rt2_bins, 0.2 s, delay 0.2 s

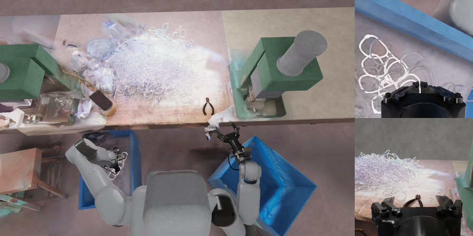R 415 -310 144, 92 29 -25, 29 -96 -2, 88. L 227 427 -394, -17 3 -98, -87 -48 14, 2. Camera 79 -38 1154, 35 -1 -94, -3 -100 0

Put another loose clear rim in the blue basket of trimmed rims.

0 128 128 128 128 128 128 0 127 129 123 128 128 128 255
